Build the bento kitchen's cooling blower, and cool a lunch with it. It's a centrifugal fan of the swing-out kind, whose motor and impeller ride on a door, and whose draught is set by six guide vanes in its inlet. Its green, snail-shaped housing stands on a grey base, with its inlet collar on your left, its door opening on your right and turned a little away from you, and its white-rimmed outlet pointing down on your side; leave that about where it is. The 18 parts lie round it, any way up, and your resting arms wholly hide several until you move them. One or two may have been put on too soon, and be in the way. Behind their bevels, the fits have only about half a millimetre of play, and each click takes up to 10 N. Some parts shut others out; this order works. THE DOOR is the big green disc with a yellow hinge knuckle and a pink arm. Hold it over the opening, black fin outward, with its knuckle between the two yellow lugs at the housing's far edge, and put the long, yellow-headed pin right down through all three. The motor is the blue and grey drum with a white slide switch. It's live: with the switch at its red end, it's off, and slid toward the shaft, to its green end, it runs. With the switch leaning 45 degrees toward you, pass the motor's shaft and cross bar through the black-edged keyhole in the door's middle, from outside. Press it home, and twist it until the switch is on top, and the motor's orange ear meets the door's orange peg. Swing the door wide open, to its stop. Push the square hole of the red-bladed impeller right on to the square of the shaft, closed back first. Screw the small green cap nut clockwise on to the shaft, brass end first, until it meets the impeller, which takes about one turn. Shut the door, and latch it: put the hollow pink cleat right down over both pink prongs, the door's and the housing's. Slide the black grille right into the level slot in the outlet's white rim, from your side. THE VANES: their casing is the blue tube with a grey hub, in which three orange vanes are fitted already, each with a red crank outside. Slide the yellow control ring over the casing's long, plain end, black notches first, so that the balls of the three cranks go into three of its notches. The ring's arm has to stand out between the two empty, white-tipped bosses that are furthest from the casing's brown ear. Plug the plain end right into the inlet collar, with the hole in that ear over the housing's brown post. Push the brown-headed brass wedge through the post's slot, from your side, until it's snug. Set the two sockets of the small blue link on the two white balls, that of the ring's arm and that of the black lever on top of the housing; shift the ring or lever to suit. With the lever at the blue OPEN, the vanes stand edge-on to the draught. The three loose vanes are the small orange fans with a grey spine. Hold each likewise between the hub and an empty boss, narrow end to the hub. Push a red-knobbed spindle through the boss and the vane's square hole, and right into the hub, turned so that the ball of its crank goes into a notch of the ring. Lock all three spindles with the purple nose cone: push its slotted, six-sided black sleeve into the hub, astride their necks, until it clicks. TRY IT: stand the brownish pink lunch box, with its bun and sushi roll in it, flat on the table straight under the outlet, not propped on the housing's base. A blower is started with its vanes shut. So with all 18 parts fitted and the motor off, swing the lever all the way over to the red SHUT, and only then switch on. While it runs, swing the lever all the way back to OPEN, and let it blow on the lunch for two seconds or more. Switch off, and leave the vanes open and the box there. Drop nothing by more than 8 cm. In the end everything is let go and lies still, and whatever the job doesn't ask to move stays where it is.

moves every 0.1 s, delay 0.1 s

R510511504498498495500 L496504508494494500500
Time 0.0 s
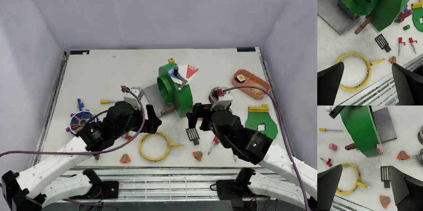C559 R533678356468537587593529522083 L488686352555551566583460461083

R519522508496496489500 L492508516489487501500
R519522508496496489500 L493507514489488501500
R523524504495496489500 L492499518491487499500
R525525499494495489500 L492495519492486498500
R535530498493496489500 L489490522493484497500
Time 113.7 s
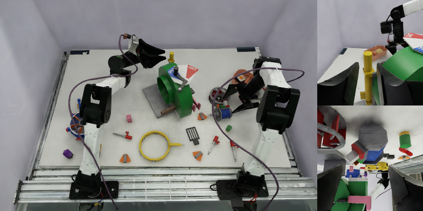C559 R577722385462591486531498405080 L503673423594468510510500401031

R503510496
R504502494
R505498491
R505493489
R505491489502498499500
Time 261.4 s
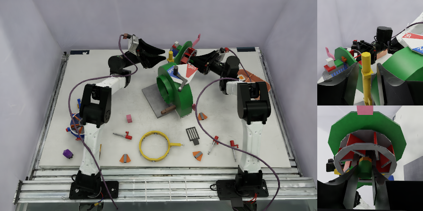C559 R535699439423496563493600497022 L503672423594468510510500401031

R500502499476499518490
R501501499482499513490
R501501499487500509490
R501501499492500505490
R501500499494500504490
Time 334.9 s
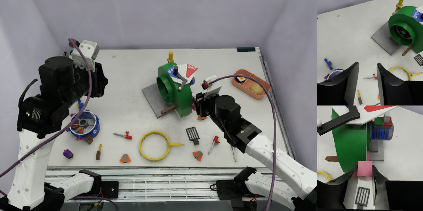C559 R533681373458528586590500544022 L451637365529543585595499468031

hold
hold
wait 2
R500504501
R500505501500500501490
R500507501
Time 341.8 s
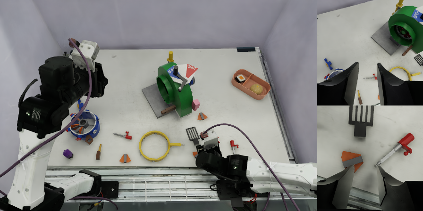C559 R545732334482565574595493530040 L451637365529543585595499468031

R480486520508504513500
R480487519508503512500
R479486518508501511500
R479488516507500510500
R481490514506499509500
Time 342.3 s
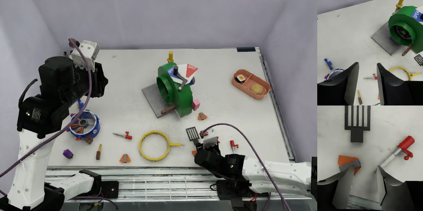C559 R545734337484563576597494525040 L451637365529543585595499468031

R483489512506499508500
R484489510505499508500
R485489508504499508500
R486489508504499508500
R486489507504499508500
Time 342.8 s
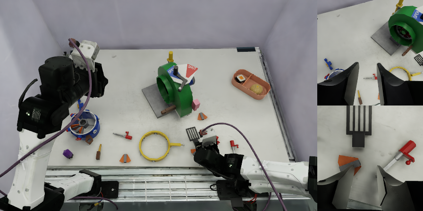C559 R544734339484562577597495525040 L451637365529543585595499468031

R486489507504499507500
R487489507504499507500
R487489506504500507500
R489490506504500507500
R491491505503501506500
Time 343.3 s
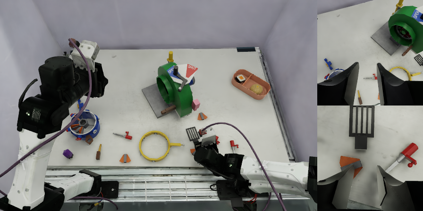C559 R542733339481561577596497526040 L451637365529543585595499468031

R494493504503501504500
R497496502
R499497502
R500497501
R500497501
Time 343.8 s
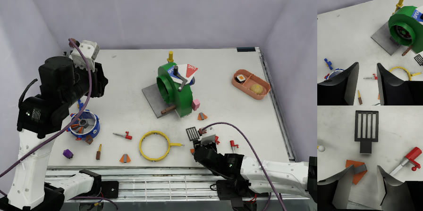C559 R540732340479559578596500526040 L451637365529543585595499468031

R501498501
hold
hold
hold
hold
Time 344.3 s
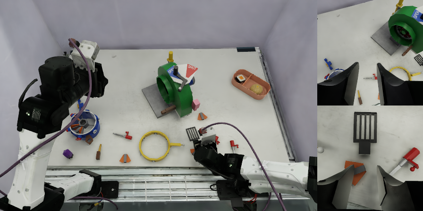C559 R541732341480558579597499525040 L451637365529543585595499468031

hold
R497500502
R494500505500499501500
R493501507
R492501508500498503500
R492501509500498503500
R492503507500497502500
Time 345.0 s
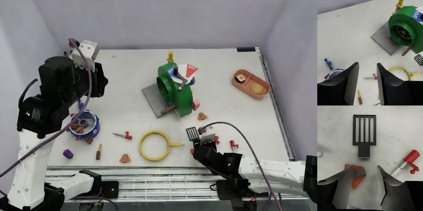C559 R540732343481557580597500524040 L451637365529543585595499468031

R492505506500496501500
R493507505499496501500
R494507506499496501500
R494508506499496501500
R495509505499496500500
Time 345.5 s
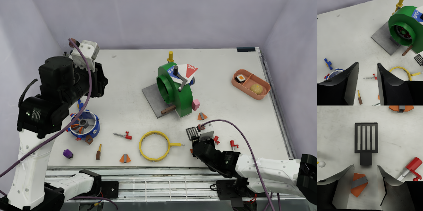C559 R538732346480556580597501523040 L451637365529543585595499468031

R495510505499496500500
R495509505499496501500
R495509505499496501500
R496509504499496501500
R498510503498497500500
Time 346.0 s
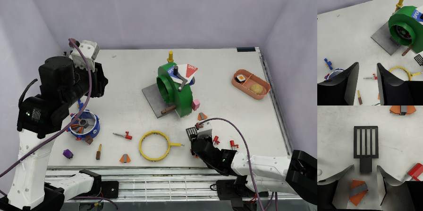C559 R537734349480556580597501523040 L451637365529543585595499468031

R499510501498497499500
R499508500498497499500
R498506499498496500500
R498504498499496500500
R498504498499496500500
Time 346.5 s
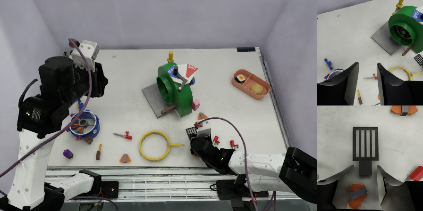C559 R537736350481557580597500523040 L451637365529543585595499468031

R499504498499497500500
R499504498499497500500
R500504498
R500502499
hold
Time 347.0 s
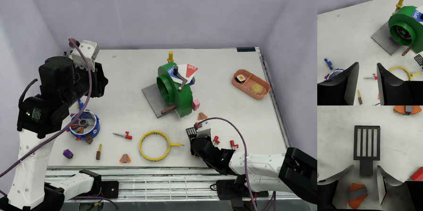C559 R537736349478557579597501526040 L451637365529543585595499468031

hold
hold
hold
R501500500500501500460
R501500500500501500460
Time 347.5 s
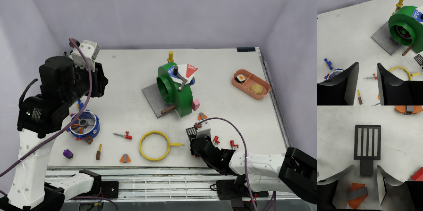C559 R537737349478558579596501526033 L451637365529543585595499468031

R501500500500501500475
R500500501500501500480
R501500500500501500480
R501500500500501500480
R502501500
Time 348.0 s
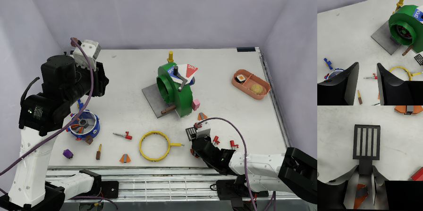C559 R537737349478558579596501526021 L452638366529544585595499468031

R503502499499500498490
R504498498
R505493498498500497490
R503486499499500499490
R499479501500500500490
R495480503
R494485503
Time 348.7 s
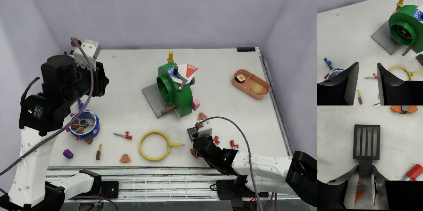C559 R538734349479558579597500526021 L452638366529544585595499468031

R497491502
R498494501
R496493502
R495492502
R495492503
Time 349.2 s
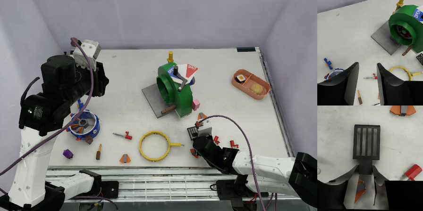C559 R538733349479559578597499526021 L452638366529544585595499468031

R496493502
R498497501
hold
hold
hold
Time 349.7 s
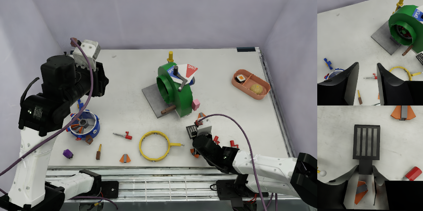C559 R537731349478558579597500526021 L452638366529544585595499468031

R502493494497494497490
R504486489494487493490
R505467484496482495490
R506455481498479497490
R501461490500482499490
R496472503501486499490
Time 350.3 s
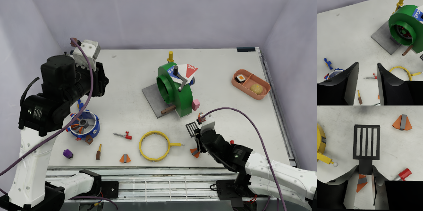C559 R537717347466556576592503539021 L452638366529544585595499468031

R494493508498491496490
R494505507497494495490
R493505506498496497490
R493502507
R493498509
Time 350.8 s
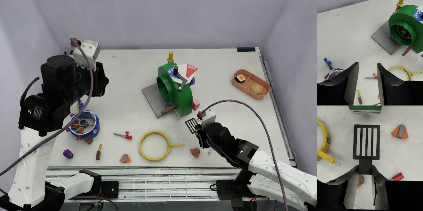C559 R537714350464558573589500545021 L452638366529544585595499468031

R492496508
R491493507502499503490
R491493505502499503490
R492492505502499503490
R493494504502499503490
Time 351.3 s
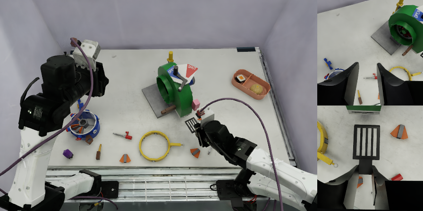C559 R537714351464560572589499545021 L452638366529544585595499468031

R493495504502499503490
R494496503502499503490
R495497503
R497498501
hold
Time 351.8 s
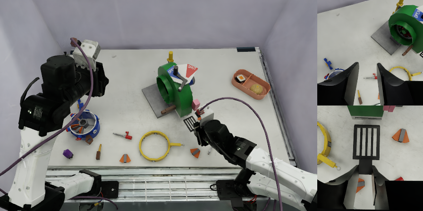C559 R536713352462557573589501546021 L452638366529544585595499468031

hold
R501502499
R501502499
R501502499
R501502499
R501502499
R501502499
R501502499
R501502499
R501502499
R501502499
R501502499
R501502499
R501502499
R501502499
R501502501
R500502503
R500502504499501500490
R500502506
R499499505
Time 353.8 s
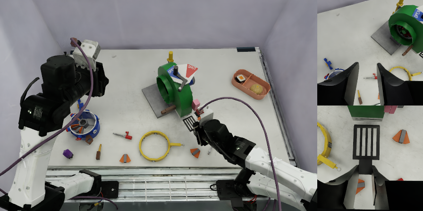C559 R535713352462558572589500546021 L452638366529544585595499468031

R498497505
R497495504
R497495504
R497495504
R498494504
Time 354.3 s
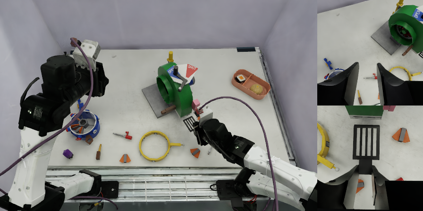C559 R536715352463559572589500546021 L452638366529544585595499468031

R498495504
R498496503
R498497502
R499497501
R499497500
